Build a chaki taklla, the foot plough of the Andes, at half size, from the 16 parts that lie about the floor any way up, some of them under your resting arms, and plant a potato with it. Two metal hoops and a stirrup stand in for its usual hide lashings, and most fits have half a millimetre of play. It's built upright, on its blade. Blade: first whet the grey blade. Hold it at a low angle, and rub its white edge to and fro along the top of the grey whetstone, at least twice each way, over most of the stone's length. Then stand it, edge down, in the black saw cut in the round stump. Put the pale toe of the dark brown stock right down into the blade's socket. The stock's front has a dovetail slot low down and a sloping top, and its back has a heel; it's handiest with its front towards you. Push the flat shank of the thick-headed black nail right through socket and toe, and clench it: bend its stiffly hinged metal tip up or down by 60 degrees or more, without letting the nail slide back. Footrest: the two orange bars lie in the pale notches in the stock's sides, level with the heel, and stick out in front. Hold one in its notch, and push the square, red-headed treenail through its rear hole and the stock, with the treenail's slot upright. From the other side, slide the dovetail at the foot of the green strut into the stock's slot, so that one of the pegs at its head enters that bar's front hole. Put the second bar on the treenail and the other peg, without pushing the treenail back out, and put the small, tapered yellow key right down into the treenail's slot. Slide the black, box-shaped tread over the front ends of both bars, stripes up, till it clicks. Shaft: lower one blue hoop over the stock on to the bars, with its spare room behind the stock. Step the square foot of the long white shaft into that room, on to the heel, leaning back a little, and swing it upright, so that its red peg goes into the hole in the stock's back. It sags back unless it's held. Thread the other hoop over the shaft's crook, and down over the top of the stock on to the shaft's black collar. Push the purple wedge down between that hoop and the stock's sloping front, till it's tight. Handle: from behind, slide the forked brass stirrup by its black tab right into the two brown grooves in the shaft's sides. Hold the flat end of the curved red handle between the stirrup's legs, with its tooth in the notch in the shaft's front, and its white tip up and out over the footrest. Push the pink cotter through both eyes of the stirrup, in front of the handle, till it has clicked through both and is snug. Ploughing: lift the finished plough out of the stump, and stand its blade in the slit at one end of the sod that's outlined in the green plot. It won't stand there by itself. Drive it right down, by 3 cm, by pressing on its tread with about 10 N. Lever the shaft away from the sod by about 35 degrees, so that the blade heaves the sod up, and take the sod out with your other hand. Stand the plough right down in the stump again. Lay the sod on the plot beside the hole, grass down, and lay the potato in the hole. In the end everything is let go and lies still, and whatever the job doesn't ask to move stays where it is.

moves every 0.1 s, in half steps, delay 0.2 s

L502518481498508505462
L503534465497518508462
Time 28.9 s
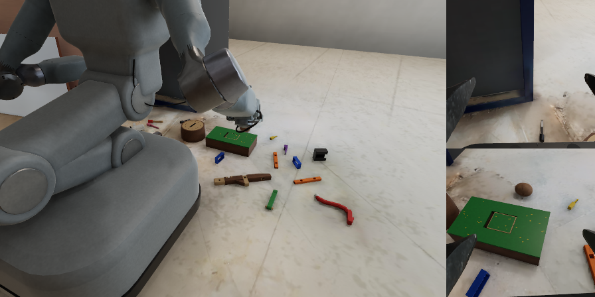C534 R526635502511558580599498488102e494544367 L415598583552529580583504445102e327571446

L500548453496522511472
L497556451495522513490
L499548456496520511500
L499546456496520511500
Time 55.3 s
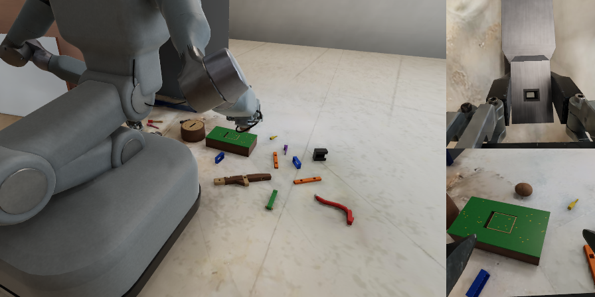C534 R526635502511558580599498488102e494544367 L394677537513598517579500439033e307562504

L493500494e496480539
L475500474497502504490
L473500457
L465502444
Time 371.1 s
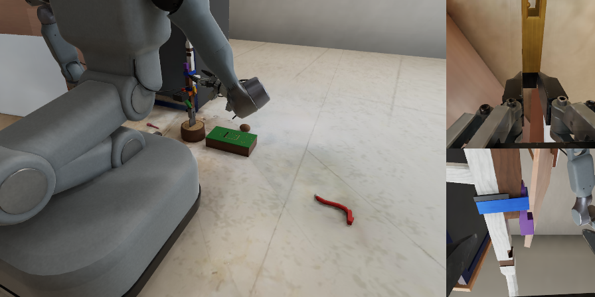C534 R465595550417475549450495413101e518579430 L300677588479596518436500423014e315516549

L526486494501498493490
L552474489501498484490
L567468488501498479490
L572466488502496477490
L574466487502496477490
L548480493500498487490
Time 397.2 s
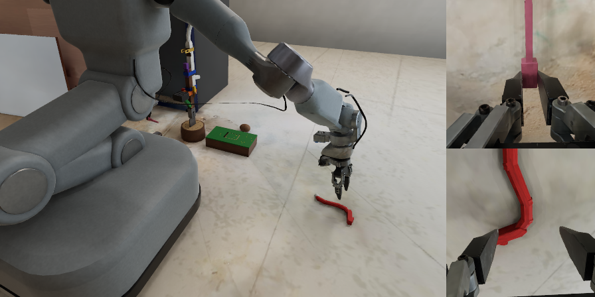C534 R615673426523596483566497575063e533550401 L394678591495600505448502415014e368517572

L496500502
L496500502
L496500502
L496500502
L496500502
L496500502
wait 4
L490502489502492499490
L481504478503482501490
L473508457501474502490
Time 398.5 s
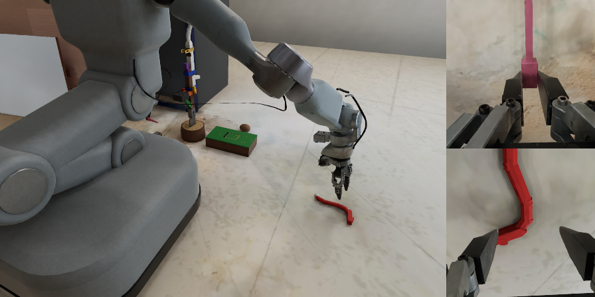C534 R615673426523596483566497575063e533550401 L392678591495600506449502414014e367517571

L473510447501472502490
L467512440501470502490
L468512442501468502490
L468512442501468502490
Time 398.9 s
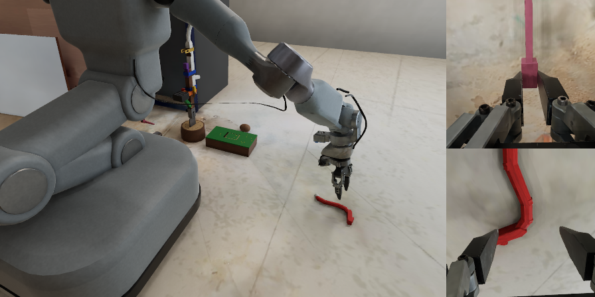C534 R615673426523596483566497575063e533550401 L385679585491599507466504406014e361518571

L468512442501468502490
L473512447501472502490e487512495
L478514453501476502490e499510498
L489522472499488503490
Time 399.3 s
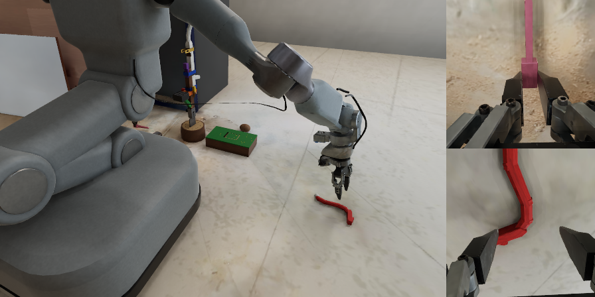C534 R615673426523596483566497575063e533550401 L377681574488599507489505401014e353522569

L495532485
L504524498
L504514500
L506506499501498497524e517500503
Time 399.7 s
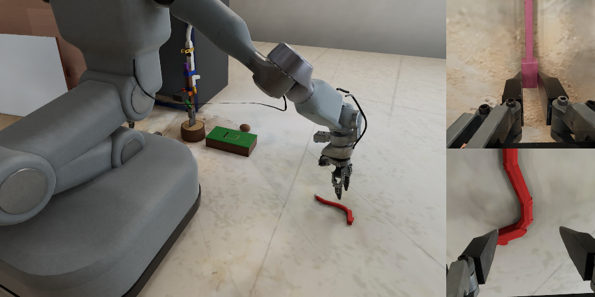C534 R615673426523596483566497575063e533550401 L374686570485599506497505400015e354525568

L506504499501498497524e517498503
L502500499500502500519
L502500499500500500506
L504500500
